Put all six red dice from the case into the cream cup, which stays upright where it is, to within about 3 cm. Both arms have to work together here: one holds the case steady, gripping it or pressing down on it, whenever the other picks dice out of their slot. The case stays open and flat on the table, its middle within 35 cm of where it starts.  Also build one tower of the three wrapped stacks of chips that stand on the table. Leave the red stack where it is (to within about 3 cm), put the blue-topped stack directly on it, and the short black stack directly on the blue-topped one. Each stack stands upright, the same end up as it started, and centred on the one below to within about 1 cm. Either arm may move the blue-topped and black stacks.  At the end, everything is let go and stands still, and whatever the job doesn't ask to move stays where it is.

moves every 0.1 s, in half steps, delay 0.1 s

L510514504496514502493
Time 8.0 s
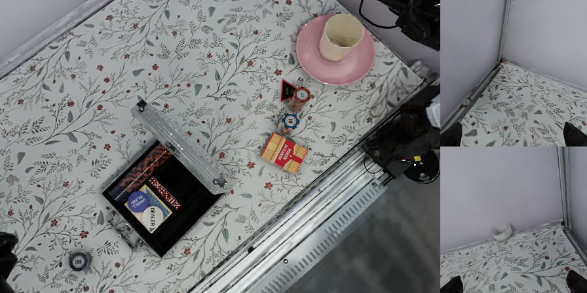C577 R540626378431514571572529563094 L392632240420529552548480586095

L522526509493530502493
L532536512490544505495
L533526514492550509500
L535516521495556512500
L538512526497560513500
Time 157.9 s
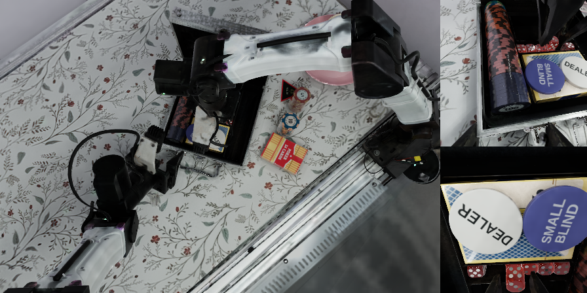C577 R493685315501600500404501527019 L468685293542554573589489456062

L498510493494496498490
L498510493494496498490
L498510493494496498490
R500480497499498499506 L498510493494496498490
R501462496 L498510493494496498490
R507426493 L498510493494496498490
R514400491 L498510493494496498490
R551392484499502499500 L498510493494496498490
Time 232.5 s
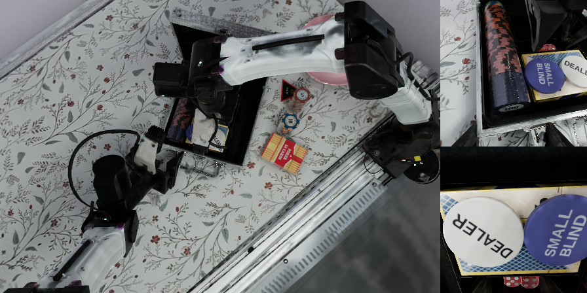C577 R492687314502600498404502526042 L468685293542554573589489456062

R497518503 L498508493494496495490
R497518503 L498508493494496495490
R499516501 L498508493493496496490
R497516503 L498508493493496496490
R497516503 L498508493494496495490
R497516503 L498508493494496495490
R499516501 L498508493494496495490
R497516503 L498508493493496496490
R497516503 L498508493493496496490
R497516503 L498508493494496495490
R500516500500498497482 L498508493494496495490
R501514496501496496482 L498508493493496496490
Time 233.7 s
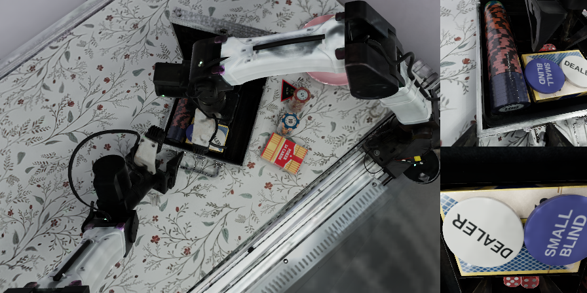C577 R492687314501600498404501527039 L468685293542554573589489456062

R504514496500496494487 L498508493494496495490
R507514495498496493495 L498508493494496495490
R505504497500496494495 L498508493494496495490
R505492497500496494495 L498508493493496496490
R505480497500496494505 L498508493493496496490
R505468497 L498508493494496495490
R505454497500496497500 L498508493494496495490
R503444497 L498508493493496496490
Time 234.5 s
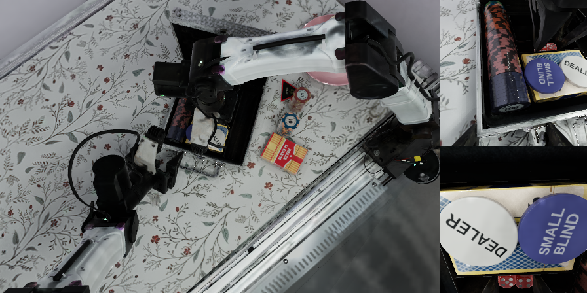C577 R492687315501600499404501527029 L468685293542554573589489456062

R501452496 L498508493493496496490
R500500500500500500500 L498508493493496496490
R500500500 L498508493494496495490
L498508493494496495490
R500492500 L498508493494496495490
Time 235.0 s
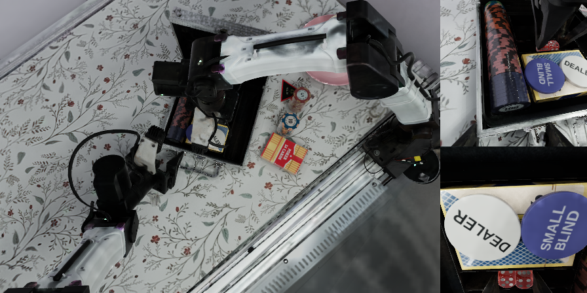C577 R492686315502600499404502527029 L468685293542554573589489456062

R500488500 L498508493494496495490
R500488500 L498508493493496496490
R500470500 L498508493493496496490
R500452500500496500500 L498508493494496495490
R503428497 L498508493494496495490
R505404497 L498508493494496495490
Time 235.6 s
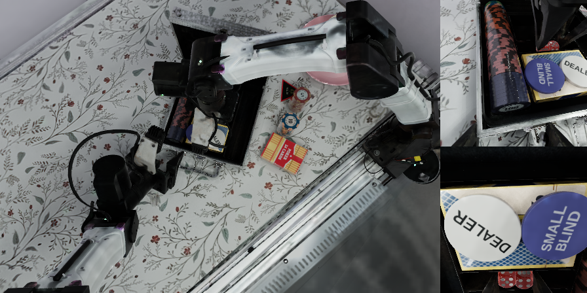C577 R492686315502600499404502527029 L468685293542554573589489456062

R529382491500498500500 L498508493493496496490
R553364486500500500500 L498508493493496496490
R580374480499504501500 L498508493494496495490
R593392473499508504500 L498508493494496495490
R606426471499510501500 L498508493494496495490
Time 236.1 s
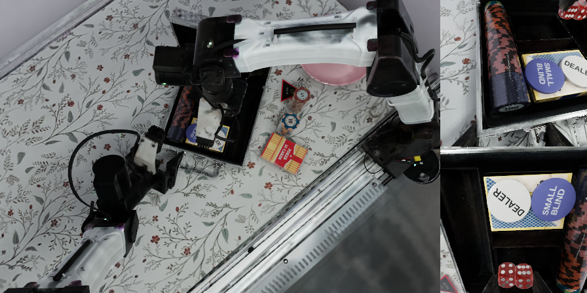C577 R498670314502600500404502527029 L468685293542554573589489456062

R576456474499508499500 L498508493494496495490
R565468478499510501500 L498508493493496496490
R565472478499512504500 L498508493494496495490
R586472475499512504500 L498508493494496495490
R558462480499510507500 L498508493493496496490
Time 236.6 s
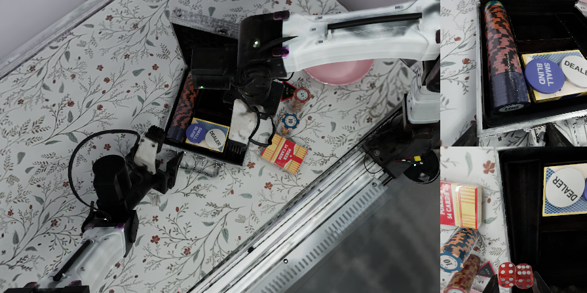C577 R515666311506600500405505532029 L468685293542554573589489456062

R553458483499512510500 L498508493493496496490
R559466488498514509500 L498508493494496495490
R586476488497516503500 L498508493494496495490
R564474488499512504500 L498508493494496495490
R555470504499514507500 L498508493493496496490
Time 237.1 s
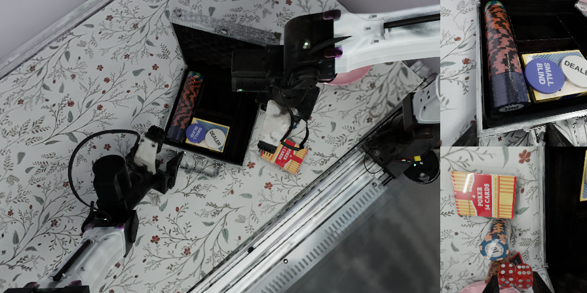C577 R530662309504600500407503538029 L468685293542554573589489456062

R558476519499516504500 L498508493493496496490
R577484537497520500500 L498508493493496496490
R556482531497518503500 L498508493494496495490
R549480544497518503500 L498508493494496495490
R544486553497516500500 L498508493493496496490
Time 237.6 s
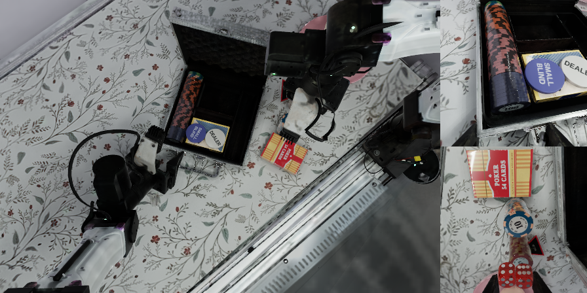C577 R540660313501600500411500546029 L468685293542554573589489456062

R552492571497520497500 L498508493494496495490
R543490554497512497500 L498508493493496496490
R541488550499510499500 L498508493493496496490
R543488554497508500500 L498508493494496495490
R551490566497512500500 L498508493494496495490
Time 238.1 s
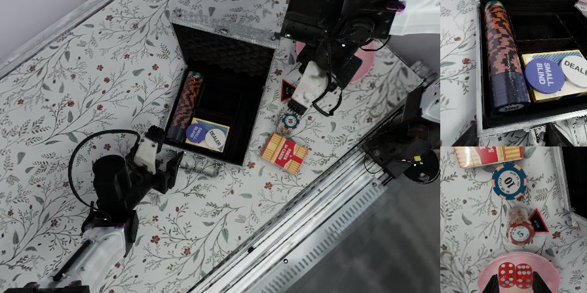C577 R547660325501600500418500558029 L468685293542554573589489456062

R541488553497510500500 L498508493493496496490
R540488549497506500500 L498508493494496495490
R540490552497506500500 L498508493493496496490
R548490567496512499500 L498508493494496495490
R540490552497510500500 L498508493494496495490
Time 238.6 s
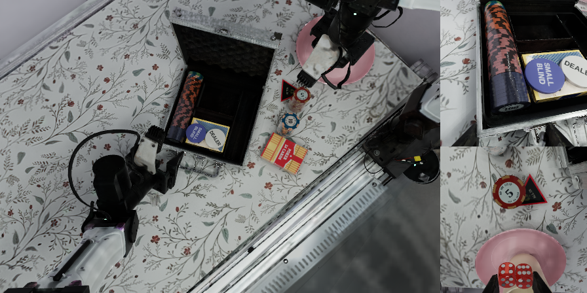C577 R555660339500600500425500567029 L468685293542554573589489456062

R534490549497506500500 L498508493494496495490
R531490552497506500500 L498508493493496496490
R533490562497508500500 L498508493494496495490
R528488559497510500500 L498508493493496496490
R516482551500504503500 L498508493494496495490
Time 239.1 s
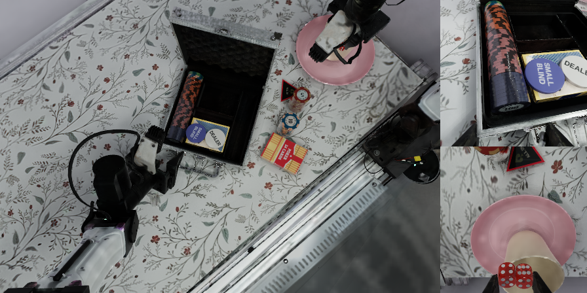C577 R564661350502600499433502574029 L468685293542554573589489456062

R510480543502502504500 L498508493494496495490
R509480541502502504500 L498508493493496496490
R508482536502502504500 L498508493494496495490
R503482532 L498508493494496495490
R502482528502502504500 L498508493494496495490
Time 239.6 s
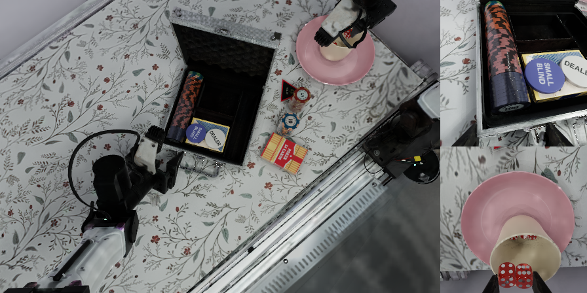C577 R567661356502600498437503577029 L468685293542554573589489456062

R500482527 L498508493494496495490
R502482528502502504500 L498508493493496496490
R502482528502502504500 L498508493494496495490
R497482524 L498508493494496495490
R495482517 L498508493494496495490
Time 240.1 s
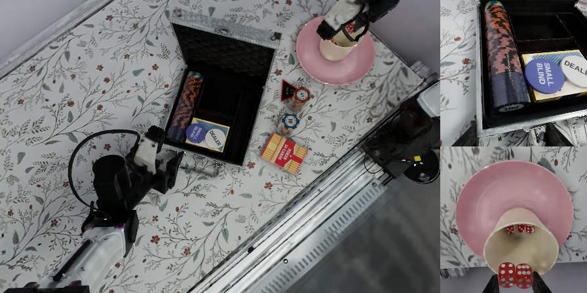C577 R569661360502600498438503579029 L468685293542554573589489456062

R494482513 L498508493493496496490
R494480513 L498508493493496496490
R494482513 L498508493494496495490
R494480513 L498508493494496495490
R496484507 L498508493494496495490
R499492499 L498508493494496495490
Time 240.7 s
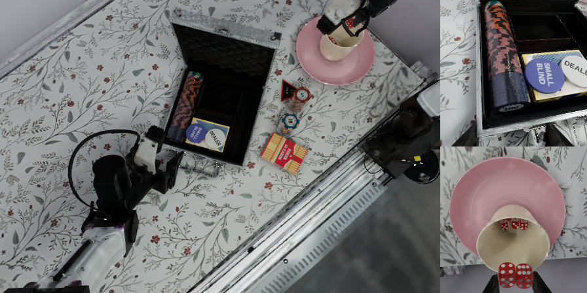C577 R568659362501600500438501579029 L468685293542554573589489456062

R501498493 L498508493493496496490
R501500493 L498508493493496496490
R500500494 L498508493494496495490
L498508493494496495490
L498508493493496496490
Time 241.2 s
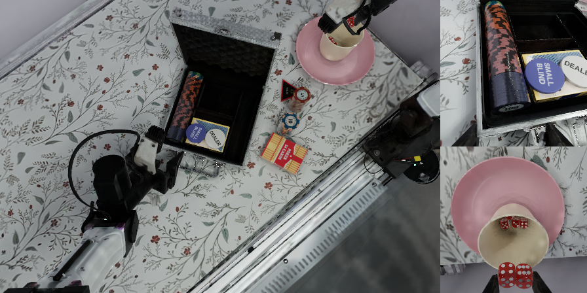C577 R569658362501600499438502578029 L468685293542554573589489456062

L498508493493496496490
L498508493494496495490
L498508493494496495490
L498508493494496495490
R500520500 L498508493494496495490
R500540500 L498508493494496495490
R499562499 L498508493493496496490
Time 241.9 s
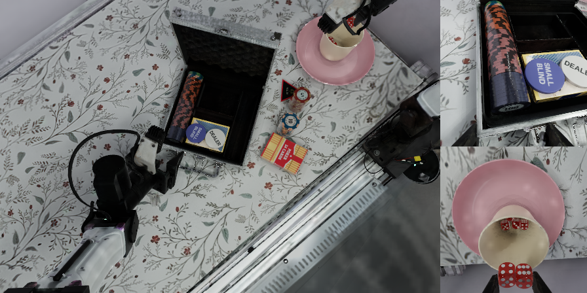C577 R568659362500600498438501578029 L468685293542554573589489456062

R501574496 L498508493493496496490
R500570500 L498508493494496495490
R496552504 L498508493494496495490
R496546504 L498508493494496495490
R497542503 L498508493494496495490
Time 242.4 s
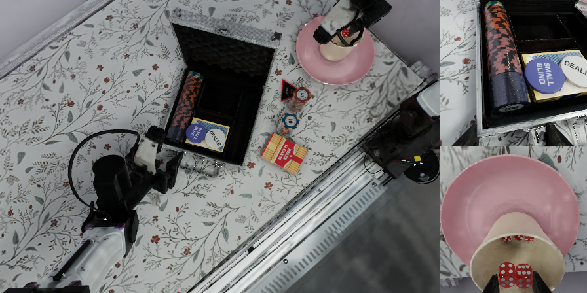C577 R568668361501600498438502578029 L468685293542554573589489456062

R501542499 L498508493493496496490
R500540497 L498508493493496496490
R501536496 L498508493494496495490
R501536496 L498508493494496495490
R502536494 L498508493494496495490
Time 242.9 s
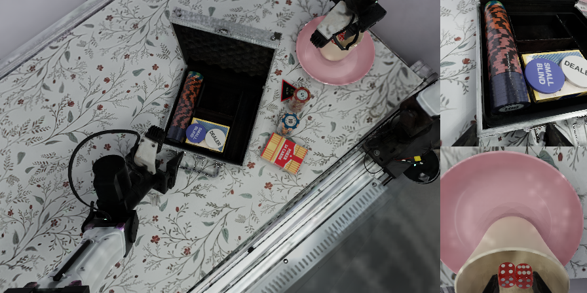C577 R568673362500600499438501578029 L468685293542554573589489456062

R502534494 L498508493494496495490
R502528494 L498508493494496495490
R502522494 L498508493494496495490
R504518493500502500514 L498508493493496496490
R505516491499502499508 L498508493494496495490
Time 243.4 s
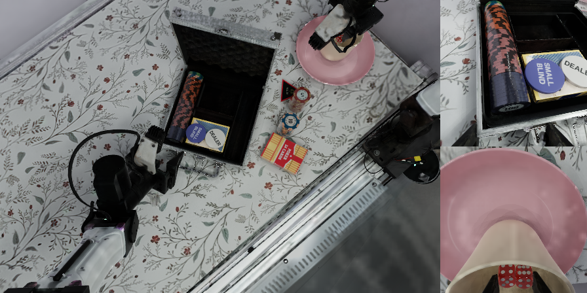C577 R568675362500600499438500578030 L468685293542554573589489456062

R504514493499502499505 L498508493494496495490
R501506499 L498508493494496495490
L498508493494496495490
L498508493494496495490
L498508493493496496490
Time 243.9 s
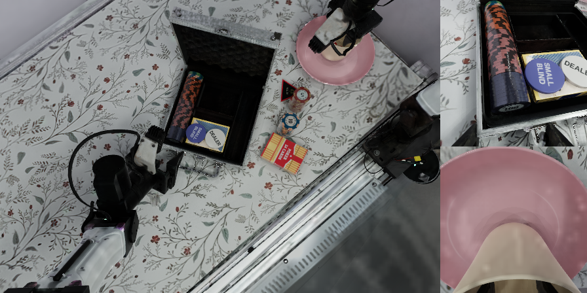C577 R568677361500600499438501578037 L468685293542554573589489456062

L498508493493496496490
L498508493494496495490
L498508493494496495490
L498508493494496495490
L498508493493496496490
L498508493494496495490
L498508493494496495490
L498508493493496496490
L498508493494496495490
L498508493494496495490
L498508493494496495490
L498508493493496496490
L498508493493496496490
R501478499 L498504496494496495531
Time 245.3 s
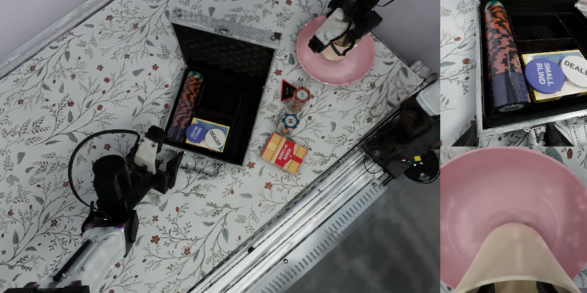C577 R568677361500600499438501579037 L468685293542554573589489456062

R500456497 L500500497494496495531
R500434500 L500496500496496496526
R495412506 L486476525505488497500
R492402506506498502500 L483474525505486494500
R494400498506498502500 L483474525504486493500
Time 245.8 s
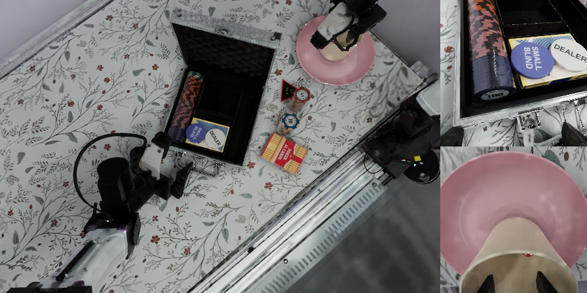C577 R568671361501600497439503579037 L470688289545558568587489452092

R489412477504492501523 L478458515504484493500
R482422460504488498523 L471440506504484493500
R469444438504480498516 L466422496504484493500
R463460430507478498500 L460404491505484491500
R463474430508476500500 L452394494512484492500
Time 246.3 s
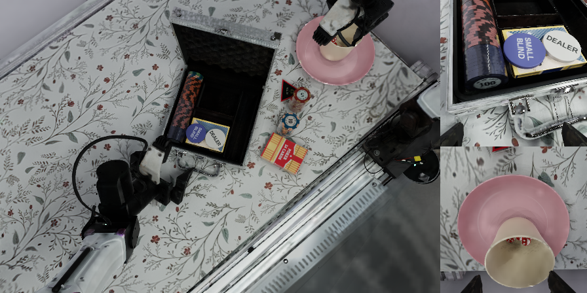C577 R564660355501600498433502574059 L470688284546562563586486451092

R463482430510478498500 L442382505521482495500
R467492428507478495500 L427378504531480495483
R466496430507478495500 L419376503538482499483
R468496431508478497500 L413382495543484500489
R466496433508480497500 L412386494544486502500
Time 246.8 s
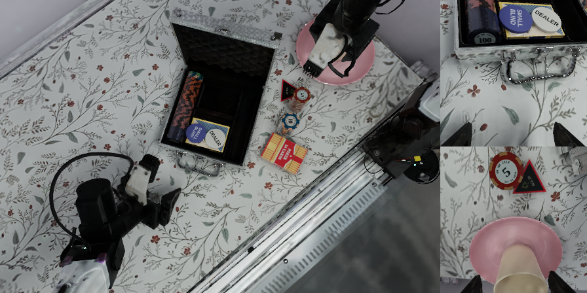C577 R555658341502600500420502560059 L465684271546567558587479456076

R479492457508488500500 L430394515543488503500
R478492459508488500500 L430396515544488505500
R476494455508486500500 L427398510544490507500
R479494463508488500500 L430406515542488507500
R472494453507484498500 L424404510543488509500
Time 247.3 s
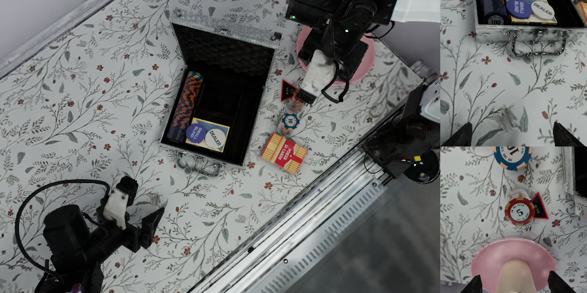C577 R549659329503600503413501549059 L457680260546565561587478457076

R468496455507486498500 L424404504542490510500
R471496466506488500500 L430412510540488509500
R463492457507484501500 L422412503540488512500
R456486456509484505500 L423414496539492513500
R458484466507488507500 L429422504536492513500
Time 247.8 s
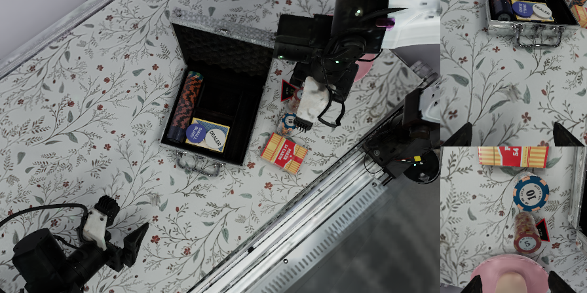C577 R545660320506600505408504539059 L450676252546561564588479457076

R455486457506484505500 L422420495536490516500
R454488456506484505500 L424424486536492516500
R458486466506488505500 L432428495534492516500
R463496467506488505500 L420432488534490516500
R469502478505492507500 L424436480531494519500
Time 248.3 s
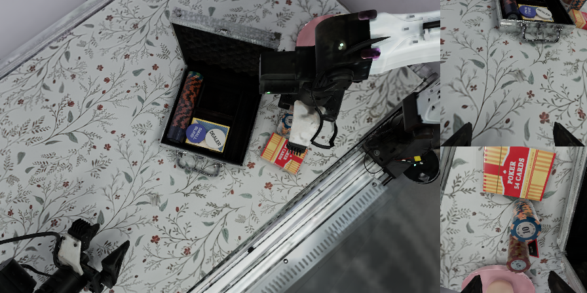C577 R540661310507600507404505528059 L442672243545558568589480458076

R471500488506494508500 L427438491531494519500
R473512492505496510500 L420440490531494522500
R476522497505498510500 L419442492533496526500
R479520503505500507500 L409450488533494526500
R486516504504500504500 L406466483530492527500
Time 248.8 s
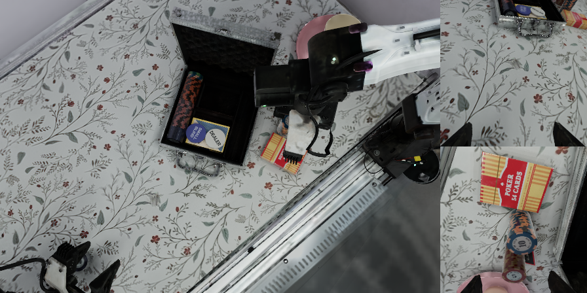C577 R537664308506600507403504526059 L438670234546554570589479458076

R486506504503498505500 L414482482527496527500
R489500503505498507500 L415490484526496531500
R492500503504498504500 L422484497523496531500
R492498503504498504500 L421488499523494534500
R492496503504498504500 L419490500520492534500
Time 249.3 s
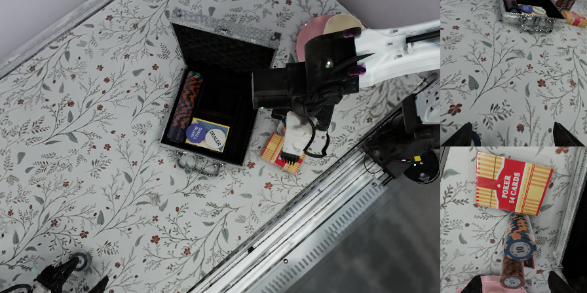C577 R537666308506600508403503526059 L433673227546550573588481457076

R493496502 L413494498519490533500
R494496500 L418492502516490530500
R497496500 L420492506516492530500
R497496500 L420492506515490532500
L419494503513490530500
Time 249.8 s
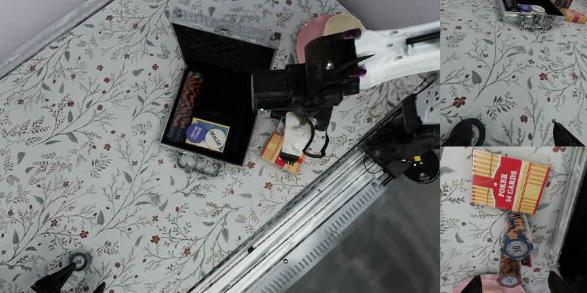C577 R536666308505599510403502525059 L431675224546547575588484456076

L419494503512488529500
L421496502510488528500
L419498500510488528500
L421496502509488529500
L424494504509490529500
